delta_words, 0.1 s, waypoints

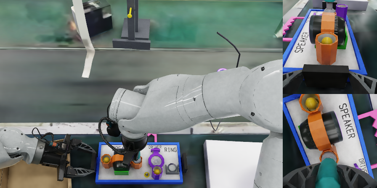R -5 740 303, -1 100 -1, 34 1 94, 25. L -155 815 304, 87 50 0, 0 0 -100, 56. Camera 855, 1 81 58, 100 -1 0

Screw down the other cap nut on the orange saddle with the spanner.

R right 2 up 1 away 1 cw 2 close 2 L right 0 tipaway 0 close 41
